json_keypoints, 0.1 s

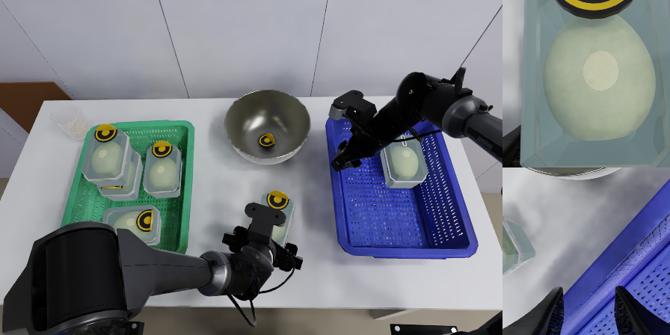R 355 -160 139, 2 37 -93, 65 -71 -27, 36. L 208 3 38, 48 -11 -87, -31 -95 -5, 81. Camera 1 5 728, 50 4 -87, 2 -100 -4
{"right": {"points": [352.0, -204.2, 250.8, 336.8, -139.7, 146.9, 372.9, -179.7, 131.9]}, "left": {"points": [150.4, 16.4, 142.9, 191.9, -44.7, 35.7, 223.2, 50.9, 40.7]}}

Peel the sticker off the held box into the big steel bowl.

{"right": {"points": [347.8, -146.8, 241.0, 304.5, -75.0, 150.7, 350.3, -97.5, 128.1]}, "left": {"points": [151.2, 17.5, 144.8, 197.1, -38.1, 39.2, 223.6, 45.9, 43.4]}}
